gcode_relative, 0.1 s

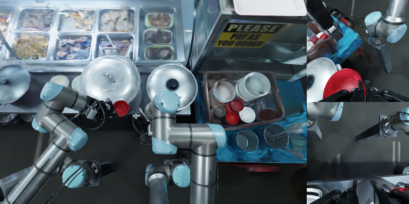R 270 -88 455, 0 31 -95, 0 95 31, 26. L 304 52 425, -13 -65 -75, -72 58 -38, 6. Camera 112 -132 1242, 30 -1 -95, -1 -100 0

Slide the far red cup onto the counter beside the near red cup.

T1 G91 G1 X0.0 Y0.0 Z0.0 A0.0 B0.0 C0.0 S25.9
T2 G91 G1 X6.9 Y16.3 Z-1.2 A-0.4 B-0.8 C2.1 S0.2
